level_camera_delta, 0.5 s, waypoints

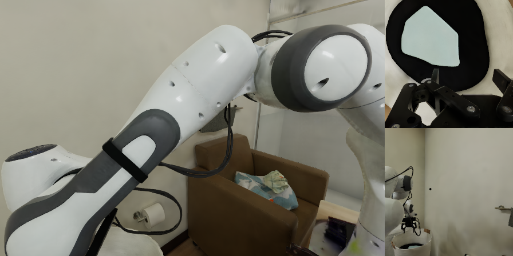R -269 454 272, 1 100 0, 9 0 -100, 88. Camera 458, 0 24 97, 100 -1 0

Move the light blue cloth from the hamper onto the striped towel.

R501563502500500500457
